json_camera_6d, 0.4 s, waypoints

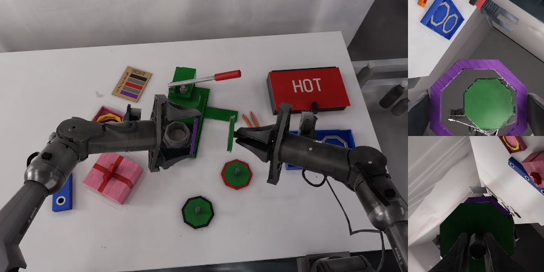R 79 1 631, -89 -25 39, -7 91 41, 12. L -29 -7 647, 91 -6 41, 15 -88 -45, 81. Camera 860, 0 -42 -91
{"right": {"position": [0.079, 0.001, 0.631], "rotation": [0.459, -0.340, 0.821, -0.070, 0.907, 0.415], "gripper": 0.012}, "left": {"position": [-0.029, -0.007, 0.647], "rotation": [-0.392, -0.468, 0.792, 0.147, -0.881, -0.449], "gripper": 0.081}}

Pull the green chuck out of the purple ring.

{"right": {"position": [0.082, 0.006, 0.626], "rotation": [0.446, -0.354, 0.822, -0.058, 0.905, 0.421], "gripper": 0.002}, "left": {"position": [-0.042, -0.011, 0.690], "rotation": [-0.472, -0.667, 0.576, 0.441, -0.745, -0.501], "gripper": 0.070}}
